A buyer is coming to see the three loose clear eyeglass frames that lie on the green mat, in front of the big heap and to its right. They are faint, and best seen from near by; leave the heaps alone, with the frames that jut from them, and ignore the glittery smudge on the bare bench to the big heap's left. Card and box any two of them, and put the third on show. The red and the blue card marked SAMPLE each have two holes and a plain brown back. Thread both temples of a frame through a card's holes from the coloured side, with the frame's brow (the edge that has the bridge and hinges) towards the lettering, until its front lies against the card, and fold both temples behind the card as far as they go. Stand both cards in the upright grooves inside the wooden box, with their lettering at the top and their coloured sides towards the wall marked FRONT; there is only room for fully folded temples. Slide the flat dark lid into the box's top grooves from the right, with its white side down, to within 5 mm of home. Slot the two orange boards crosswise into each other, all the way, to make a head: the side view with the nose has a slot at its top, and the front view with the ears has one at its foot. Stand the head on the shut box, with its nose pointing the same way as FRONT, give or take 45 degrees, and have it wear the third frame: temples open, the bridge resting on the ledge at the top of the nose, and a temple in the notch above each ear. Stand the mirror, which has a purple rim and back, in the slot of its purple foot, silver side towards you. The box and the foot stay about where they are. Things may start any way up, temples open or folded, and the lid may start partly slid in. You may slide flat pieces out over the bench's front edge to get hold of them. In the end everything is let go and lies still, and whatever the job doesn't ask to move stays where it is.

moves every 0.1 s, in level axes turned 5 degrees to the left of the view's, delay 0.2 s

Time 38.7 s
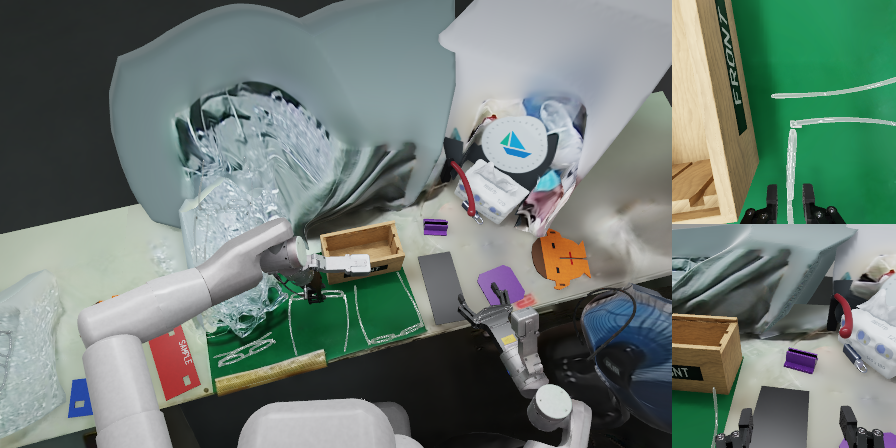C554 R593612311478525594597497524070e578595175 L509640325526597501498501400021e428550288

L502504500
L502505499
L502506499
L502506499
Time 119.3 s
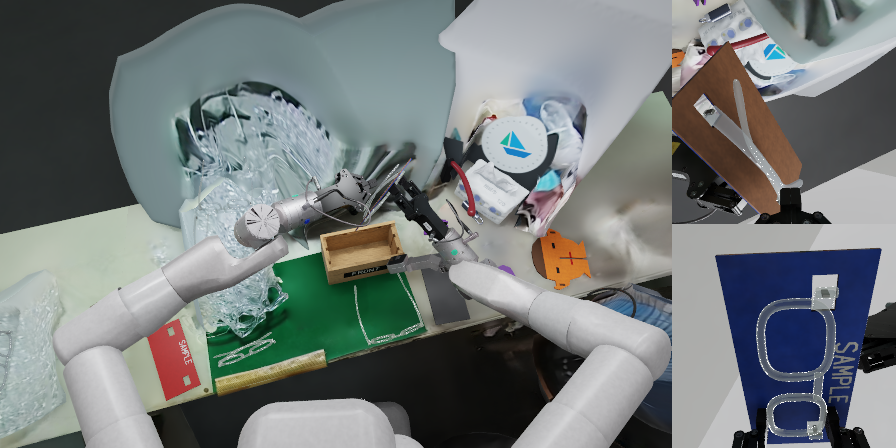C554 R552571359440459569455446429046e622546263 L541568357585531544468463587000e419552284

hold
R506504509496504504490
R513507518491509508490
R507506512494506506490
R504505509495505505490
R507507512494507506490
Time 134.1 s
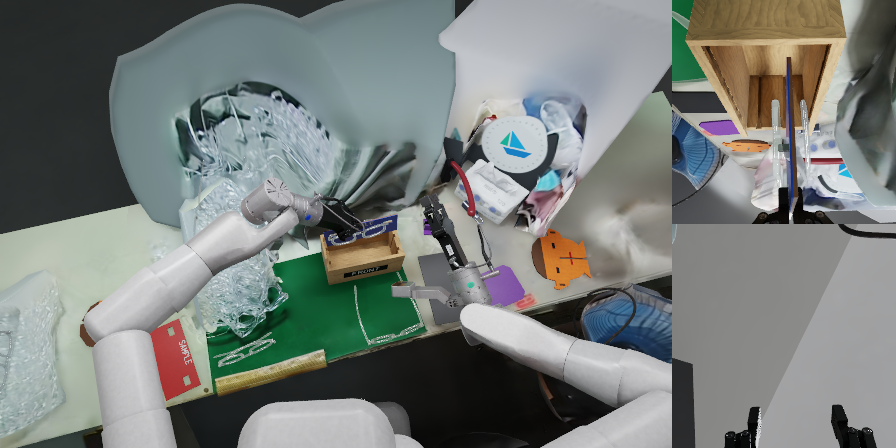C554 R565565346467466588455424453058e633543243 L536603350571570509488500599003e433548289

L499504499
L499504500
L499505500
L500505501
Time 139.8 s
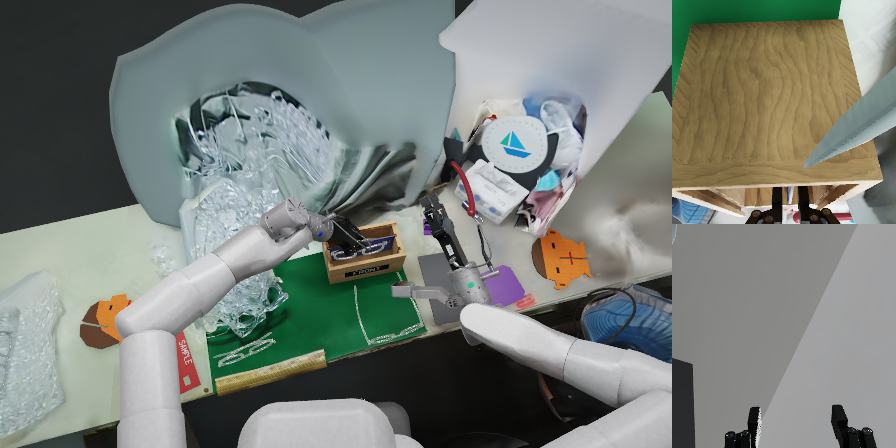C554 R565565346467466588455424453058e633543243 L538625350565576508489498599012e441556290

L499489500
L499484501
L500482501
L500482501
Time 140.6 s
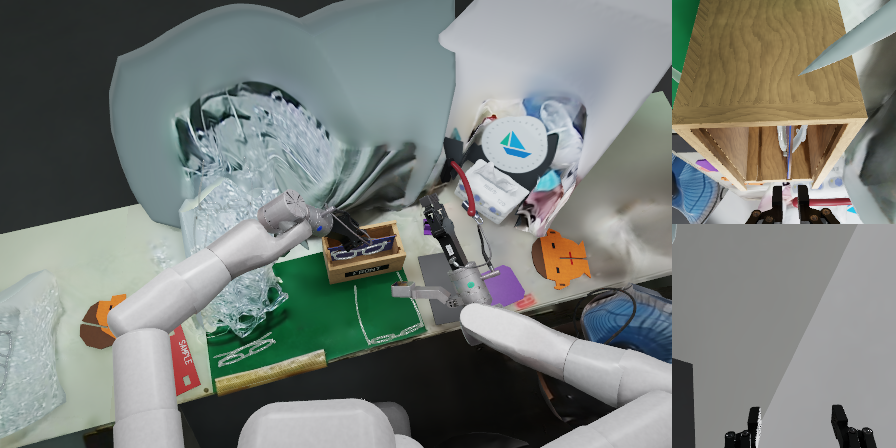C554 R565565346467466588455424453058e633543243 L537617350564576508489499599012e439552290

L499496500
L499497500
L500497500
L500498500
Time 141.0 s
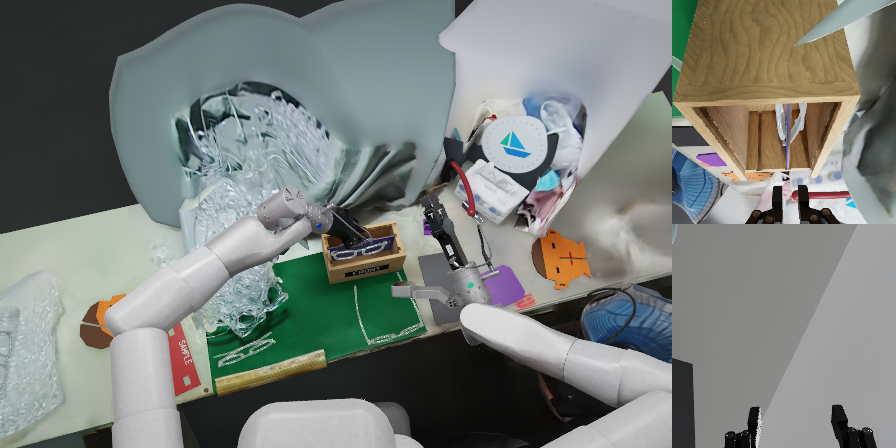C554 R565565346467466588455424453058e633543243 L537615350564576508489498599012e439551290

L500498500
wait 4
R510500511
R520500521
R524499524
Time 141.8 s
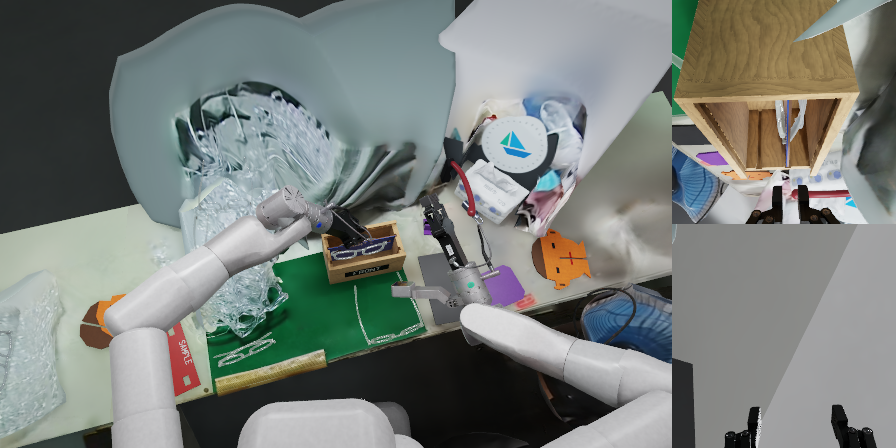C554 R566566347467466588456423454058e633543243 L537614350564576508489499599012e439551290

R514498515
R510498513
R510498513
R511497513
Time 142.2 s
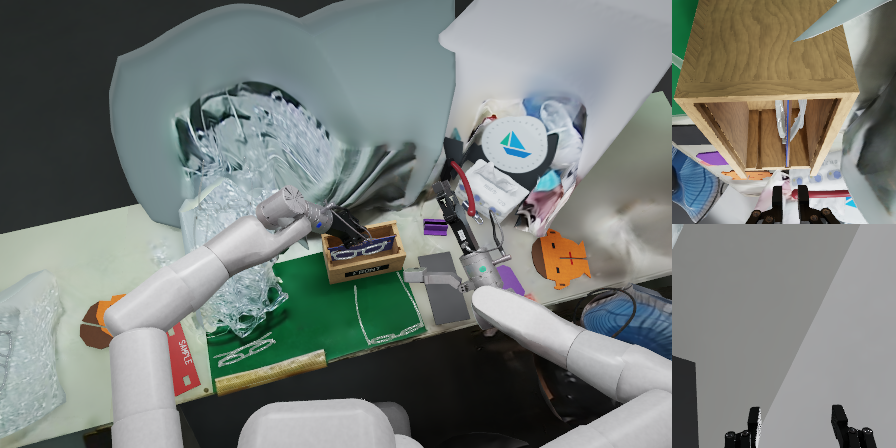C554 R573566354467466588455423454058e633543243 L537614350564576508489499599012e439551290

R509497510
R506498508
R505498507
R504498506
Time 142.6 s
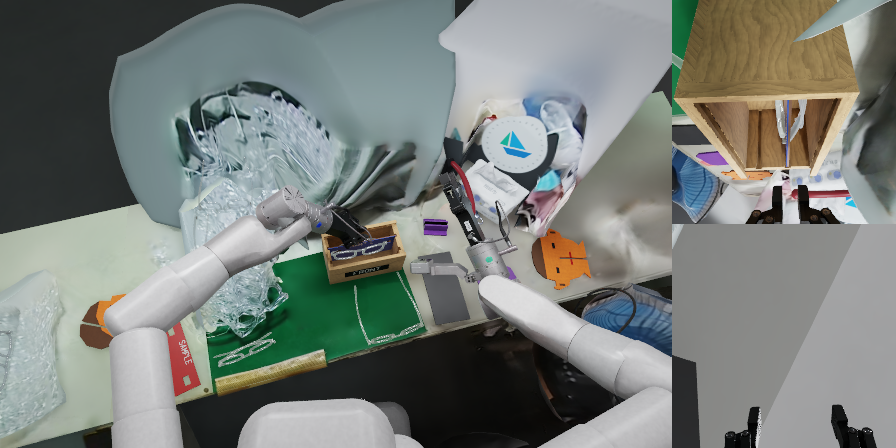C554 R577566358467466588455424454058e633543244 L537614350564576508489499599012e439551290

R505498506
R505498506
R504498506
R501498503
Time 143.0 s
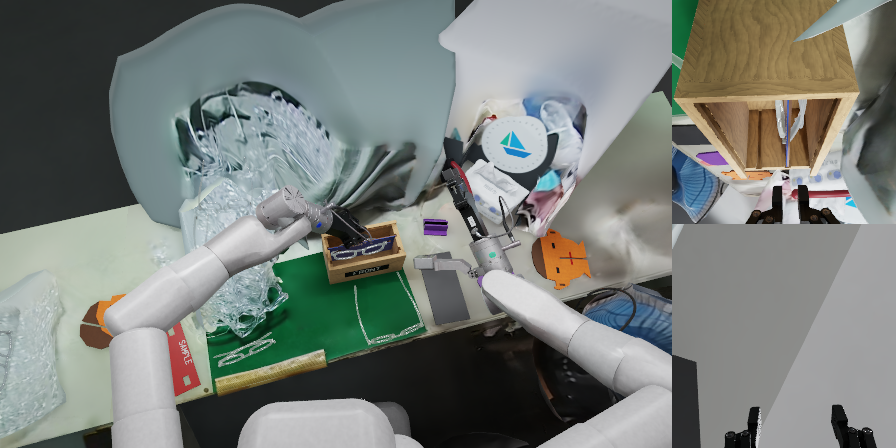C554 R579566360467466588455424454058e633544245 L537614350564576508489499599012e439551290

R499498501
R499498501
R499498501
R499498501
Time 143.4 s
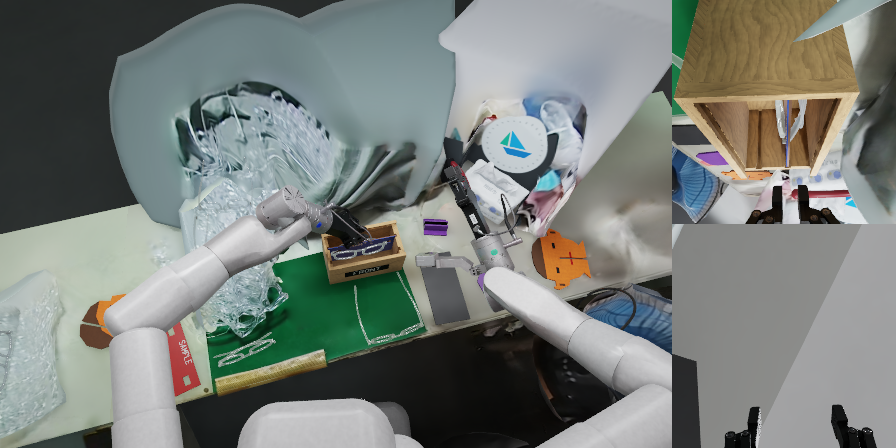C554 R580566361467466588455424454058e632544245 L537614350564576508489499599012e439551290

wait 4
L501499499499500499500e500500500
L505496495498500497500e499500500
L510493490496500494500e497501499
L515489485494500491500e496502499
L518485482492500488500e494503499
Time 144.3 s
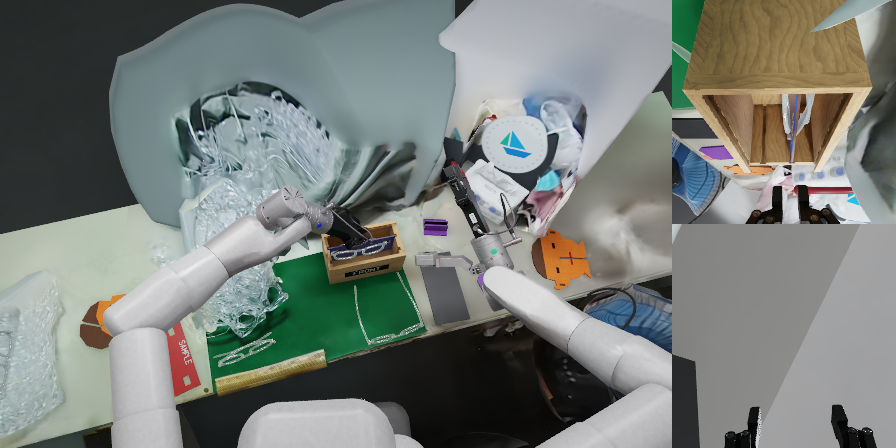C554 R580566361467466588455424453058e632544245 L540612347569572505489504599012e438551290

L520481479491500485500e493503498
L520476478489499483500e491504498
L519473477487499482500e491504497
L518468479486498481500e490505497
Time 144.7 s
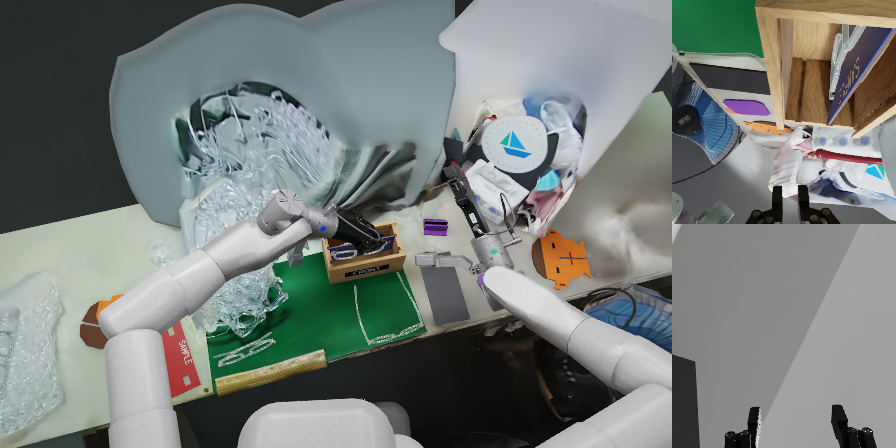C554 R580566361467466588455424453058e632544245 L548603339582557497490519598012e436551290

L516464481486496481500e489505497
L513461485485495480500e489505496
L510459488484495479500e490504496
L506459494483494480500e490504496
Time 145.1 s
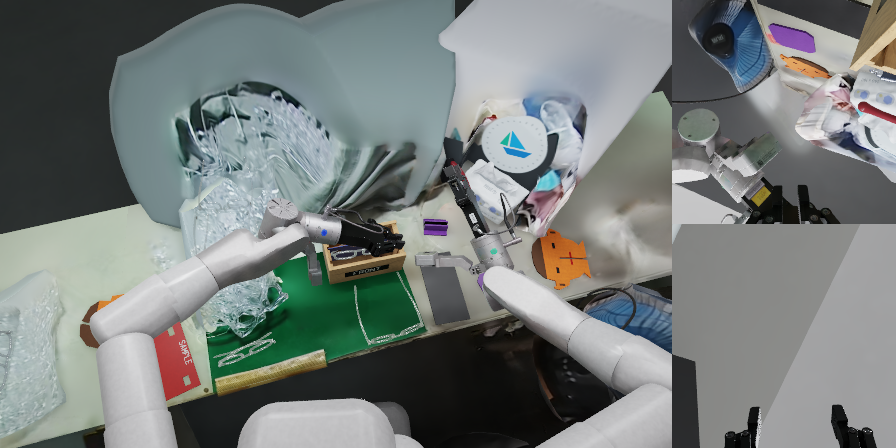C554 R580566361467466588455424453058e632544245 L555586332595529492495542591012e432553288

L501462498482494482500e490505496
L497463503482493482500e489505495
L494466507482492483500e489504495
L492472510482492485500e490504495
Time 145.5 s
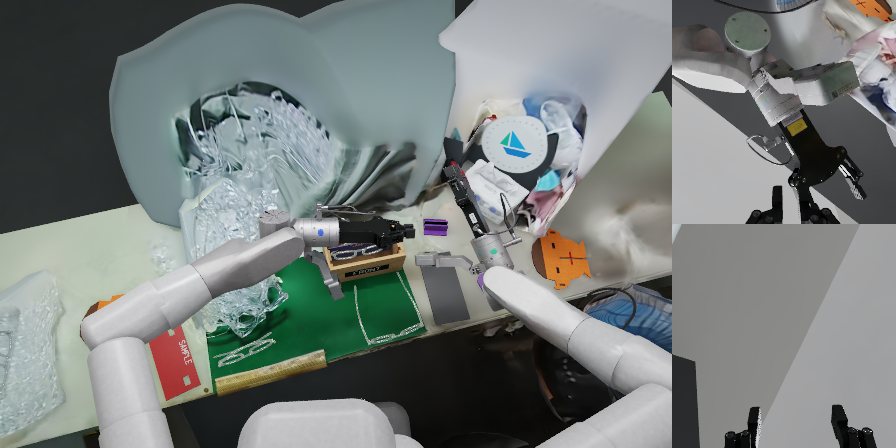C554 R580566361467466588455424453058e632544245 L557568331600498498503565576012e427554287

L491477512483492487500e491504496
L490482513485492488500e492504496
L489486512486493490500e492503496
L490491511487494492500e493503497
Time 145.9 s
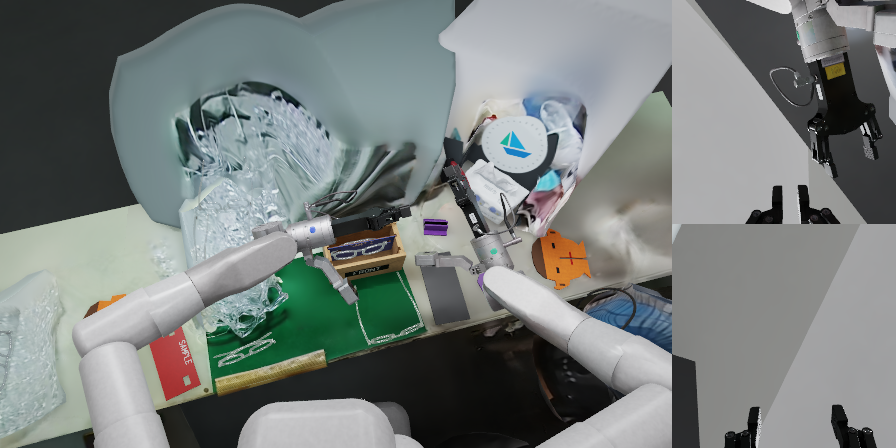C554 R580566361467466588455424453058e632544245 L552555337596477514511582556012e423555285

L491494510490496494500e495502497
L494498507493497496500e497502498
L496500505496498498500e498501499
L499502501e499501499
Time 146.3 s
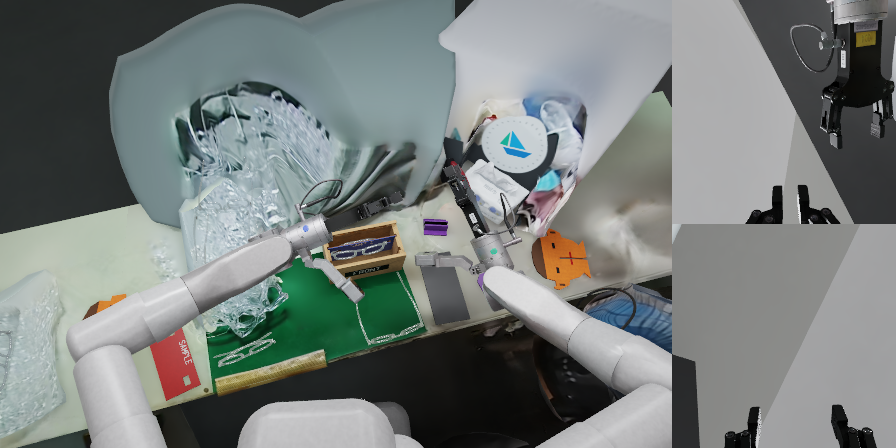C554 R580566361467466588455424453058e632544245 L549552340593472523515587547012e422556284

L500502501
L500502500
L500502500
L500502500
L500502501
L500502501
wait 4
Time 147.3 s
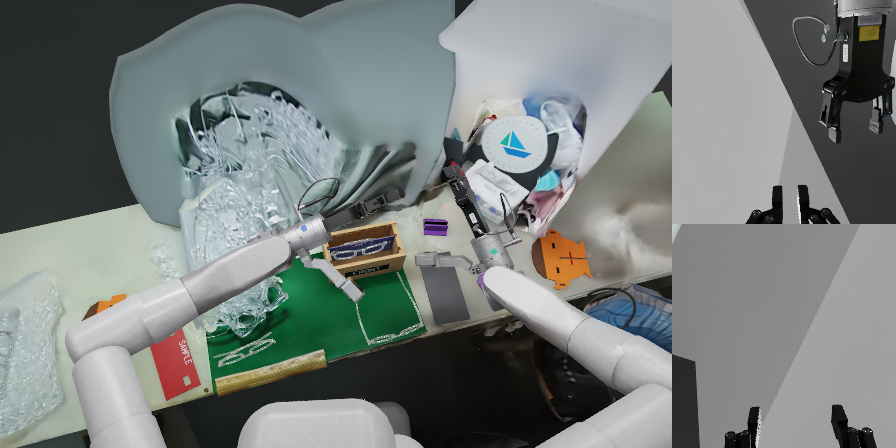C554 R580566361467466588455424453058e632544245 L549553341593472524515588545012e421556284

L500500500499499499500e500501500
L500498501498499498500e500501500
L499496502496499497500e500500500
L498494506494497496500e500499500
L497493508492496495500e500499500
L497493509490496494500e500499500
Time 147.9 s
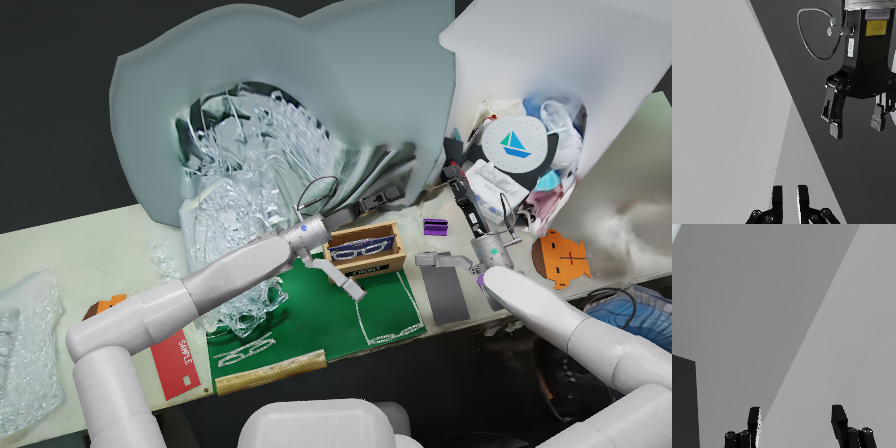C554 R580566361467466588455424453058e632544245 L548551343590469529518590539012e421556284

L495493511488495493500e499498500
L494496513486494493500e499498500
L494499513485493494500e499498500
L493503515483493494500e499497500
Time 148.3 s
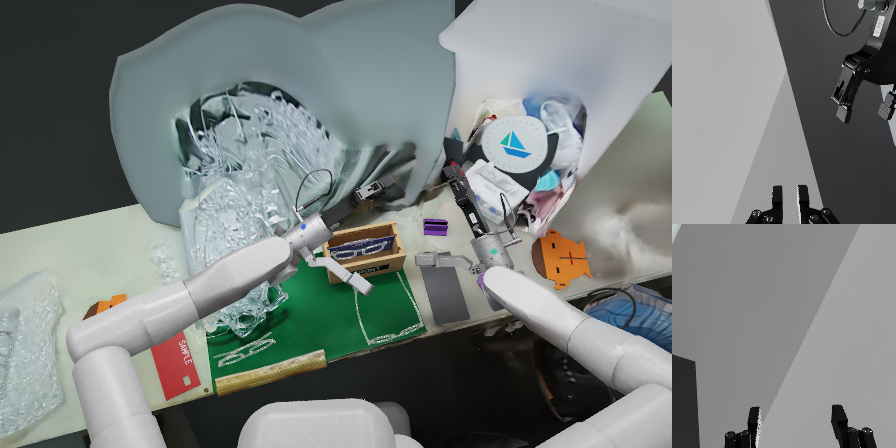C554 R580566361467466588455424453058e632544245 L546549348585467541524594525012e421556284

L493507514481493494500e499497500
L492514514480492495500e499498500
L493520511479493495500e499498500
L493526509477493496500e499497500
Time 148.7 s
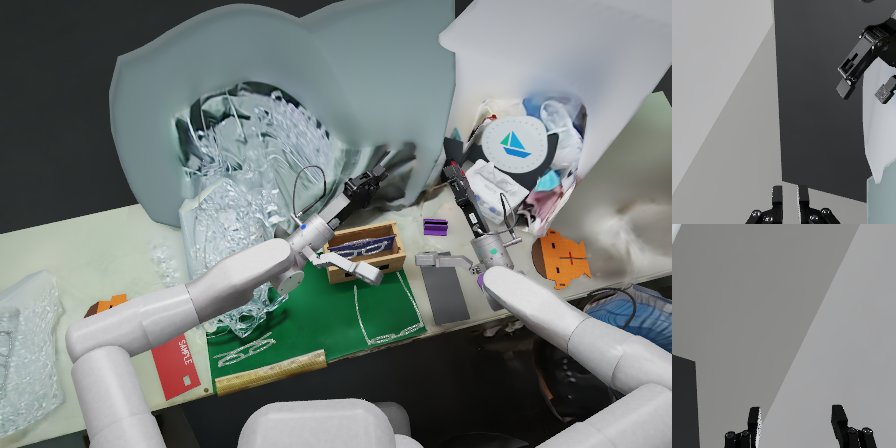C554 R580566361467466588455424453058e632544245 L542554355576475561532595498012e421555284

L493532505475493498500e499497500
L495537499474494499500e499497500
L495542494474494500500e499497500
L495546487474495502500e499497500
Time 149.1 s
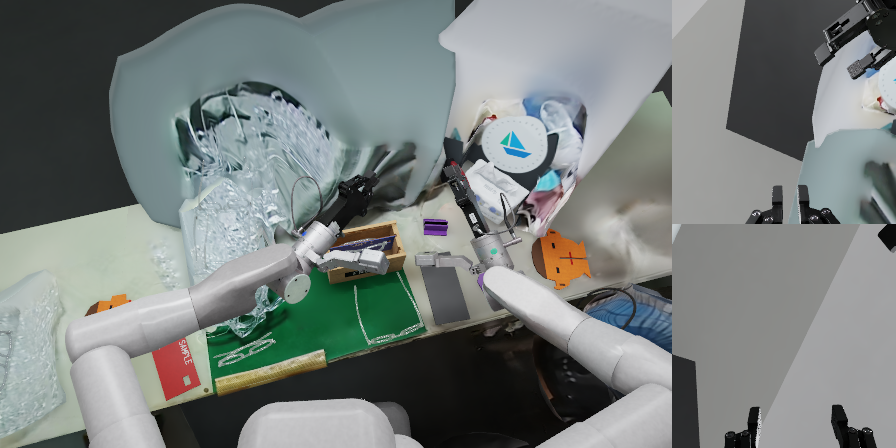C554 R580566361467466588455424453058e632544245 L540569357568499573537586466012e421555284

L497548480473497503500e499497500
L496549474473497504500e499497500
L496549467473498505500e499498500
L496548460473499505500e499498500
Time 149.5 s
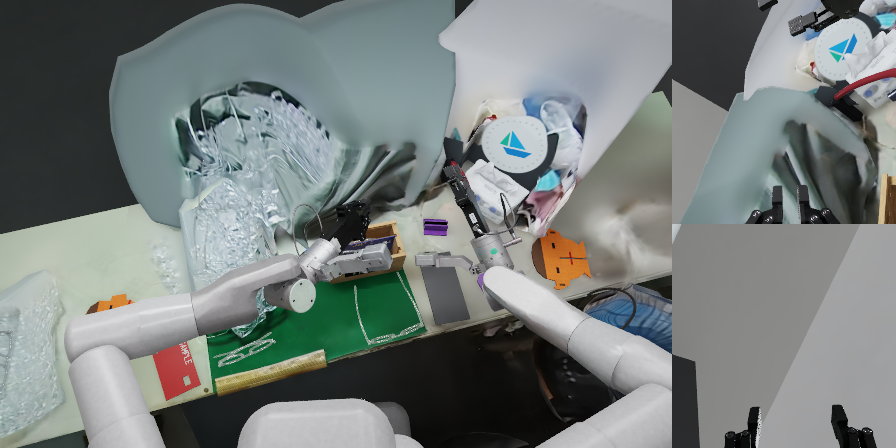C554 R580566361467466588455424453058e632544245 L538588350563528572537571440012e421554284

L495545456474500506500e499497500
L494541452476501506500e499497500
L494536450477501506500e499498500
L493532448477502507500e499498500
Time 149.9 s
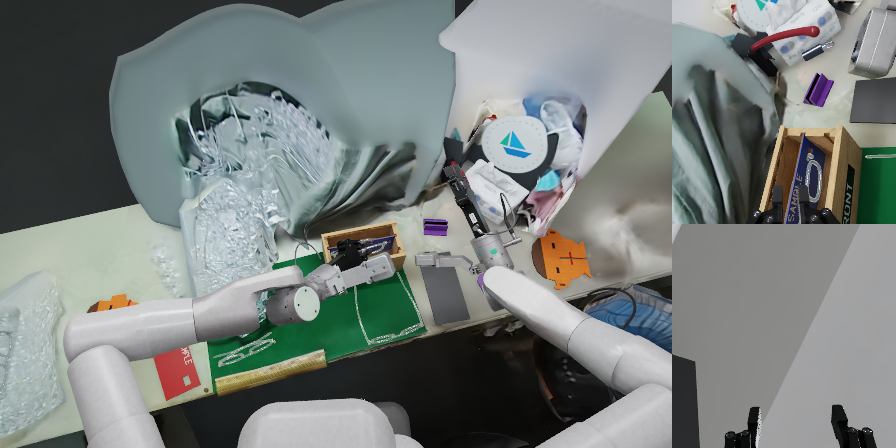C554 R580566361467466588455424453058e632544245 L536607332560558555533545417012e421553284

L493526448479503507500e499498500
L493520451482503506500e499498500
L493516454484503505500e499498500
L492513458485503505500e499498500
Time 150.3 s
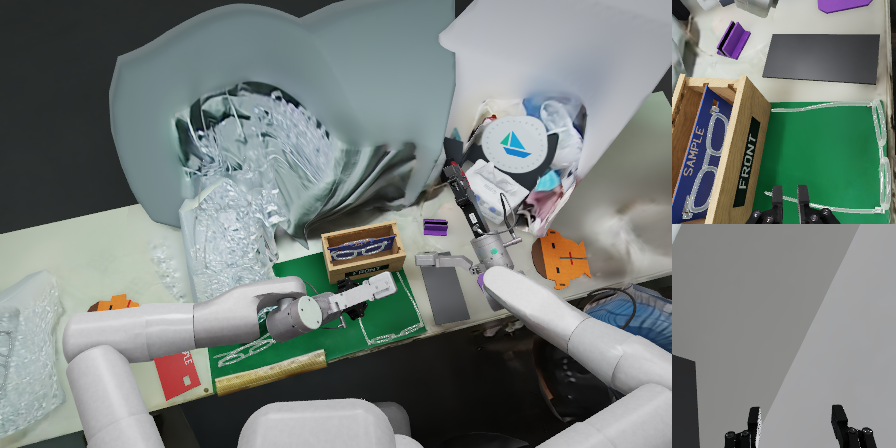C554 R580566361467466588455424453058e632544245 L533620308554579529527517405012e420553284

L492510464487503504500e499498500
L493506472491502503500e499498500
L494504480494501503500e500498500
L496502488496501502500e500499500
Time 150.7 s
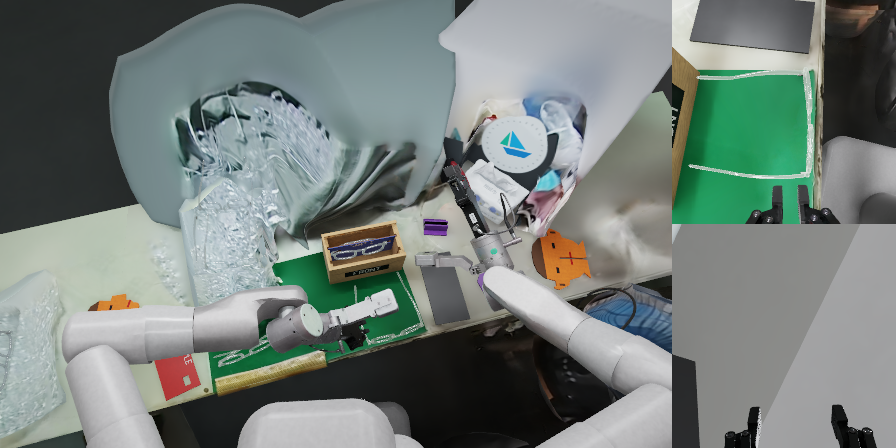C554 R580566361467466588455424453058e632544245 L531624295551585514524502403012e420552284

L498501496e500499500
hold
hold
hold
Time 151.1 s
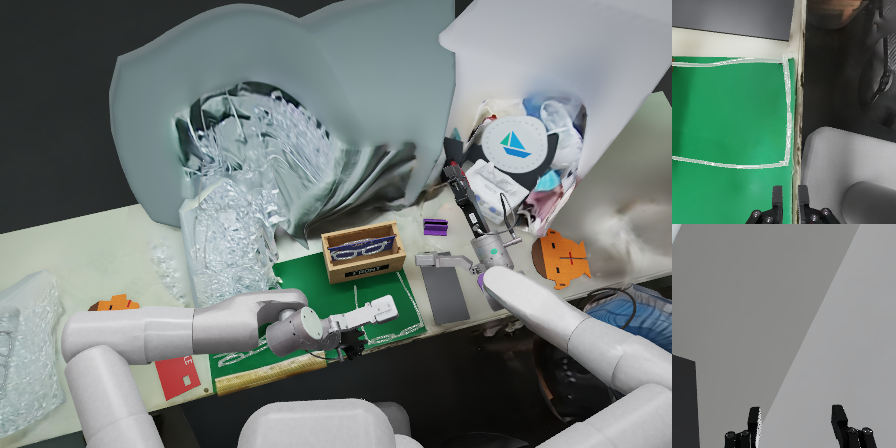C554 R580566361467466588455424453058e632544245 L530625292550586511523499403012e420552284

hold
L502505500500501501505
L504511501500502501505
L506514501500503501500
L506515500499503501500
L507514500
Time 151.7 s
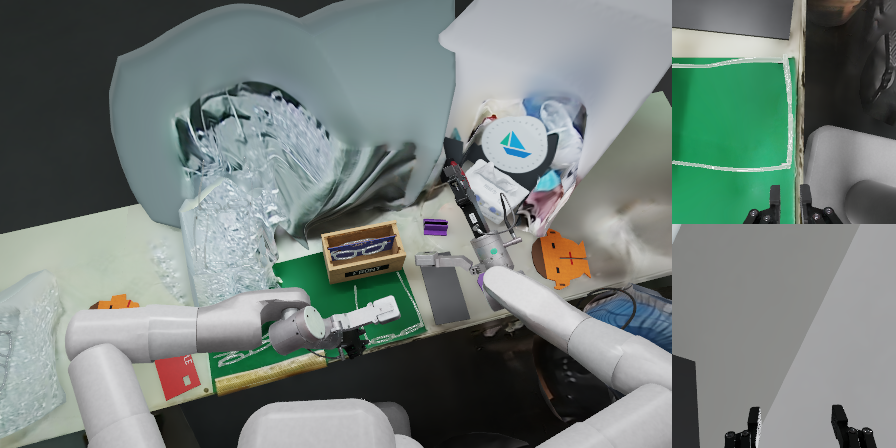C554 R580566361467466588455424453058e632544245 L531628293549587510520500402017e422553285

L505510500499502500500
L504509499e508498503
L504509501500501501500
L504509501
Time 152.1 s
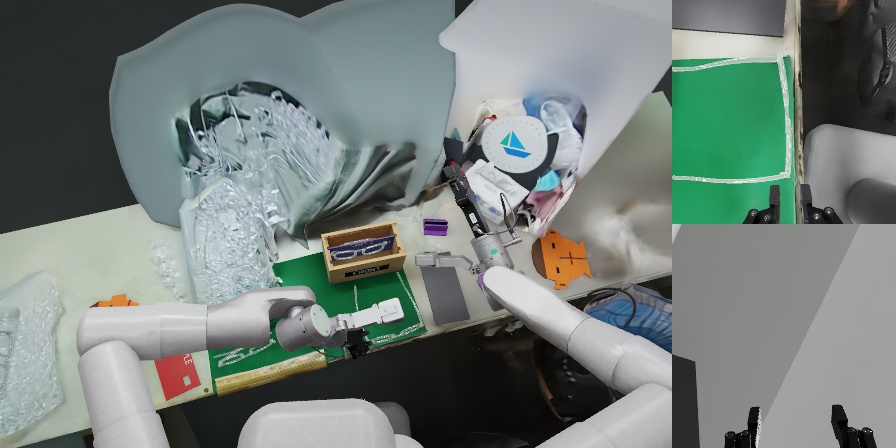C554 R580566361467466588455424453058e632544245 L533633293549587508517499402017e426554286

L505508501500502500500
L504508500
L503508500
L503506498
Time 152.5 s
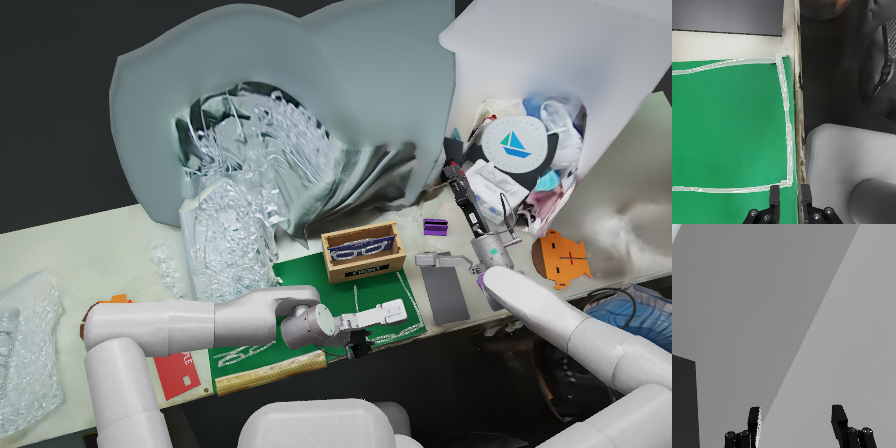C554 R580566361467466588455424453058e632544245 L535635294548587507516499401017e428554287

L503505498499501501500
L503505499
L503505500
L503505500
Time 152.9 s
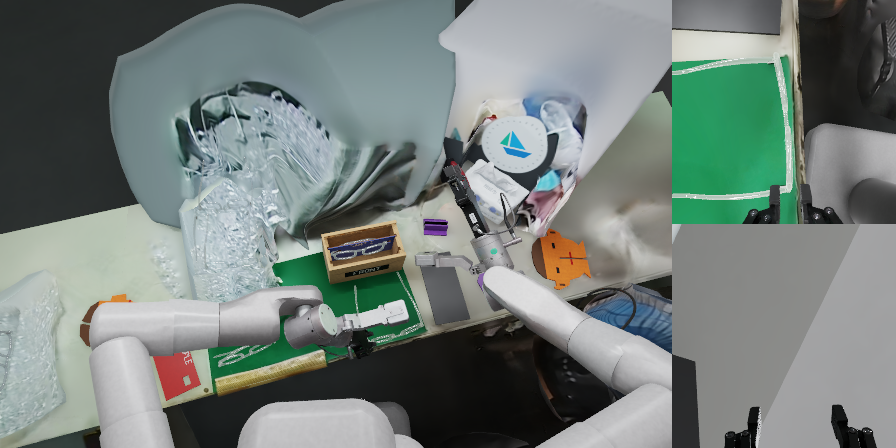C554 R580566361467466588455424453058e632544245 L536638294548588506515499401017e430555287

L503505499
L503505499
L502504499
L502503499
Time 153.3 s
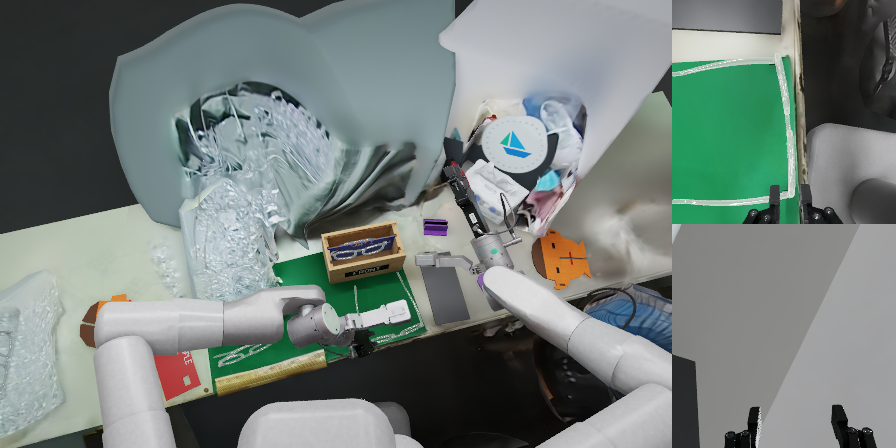C554 R580566361467466588455424453058e632544245 L536639294548588506515499401017e431555288

L502504499
L503505499
L503505499
L503505499
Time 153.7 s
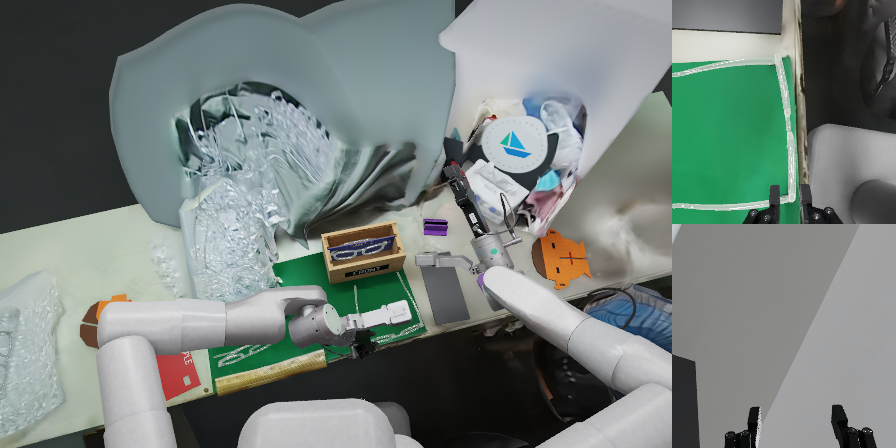C554 R580566361467466588455424453058e632544245 L537640295548588506515499401017e432556288

L503505499
L502503498
L501501498500500499484
L501501499500500499484
